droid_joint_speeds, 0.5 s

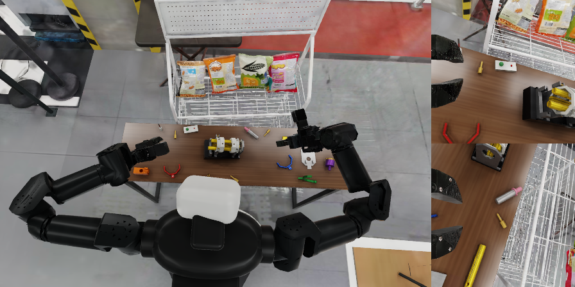R joints -49 -67 40 -99 -99 77 -16, 459 -310 160, 29 27 -92, 38 -91 -15, 37. L joints -83 86 -96 -144 41 52 -6, 412 252 184, 54 -23 -81, -83 -26 -49, 25. Camera 4 -26 1327, 35 2 -94, 5 -100 -1

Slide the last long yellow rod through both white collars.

[-0.10, -0.01, 0.18, 0.24, -0.53, -0.15, -0.42, 0.64, -0.01, 0.20, 0.01, 0.23, -0.09, -0.26, -0.32, 0.74]
